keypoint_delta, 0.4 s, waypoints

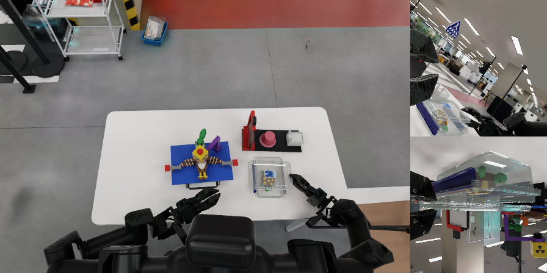R 405 1209 414, -70 0 72, 1 -100 1, 11. L 53 1071 296, 86 -8 50, 35 81 -47, 18. Camera 1280, 0 89 45, 100 -1 0

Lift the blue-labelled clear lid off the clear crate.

R503487496501490501501512501 L500500500498497502502504498
